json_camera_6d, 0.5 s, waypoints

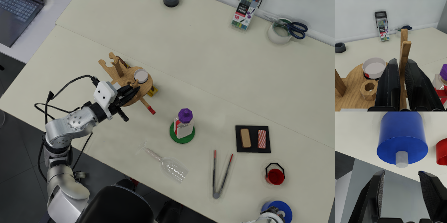R 319 305 779, 55 10 83, -30 -90 31, 39. L -85 -63 729, 76 -55 34, 64 72 -27, 6. Camera 940, 0 -32 -95
{"right": {"position": [0.319, 0.305, 0.779], "rotation": [-0.778, 0.424, 0.463, -0.303, -0.900, 0.314], "gripper": 0.039}, "left": {"position": [-0.085, -0.063, 0.729], "rotation": [0.097, -0.419, -0.903, 0.638, 0.722, -0.267], "gripper": 0.006}}

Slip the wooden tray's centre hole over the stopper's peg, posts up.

{"right": {"position": [0.319, 0.305, 0.779], "rotation": [-0.778, 0.424, 0.464, -0.303, -0.899, 0.314], "gripper": 0.040}, "left": {"position": [-0.048, -0.067, 0.720], "rotation": [0.126, -0.431, -0.894, 0.613, 0.742, -0.272], "gripper": 0.000}}
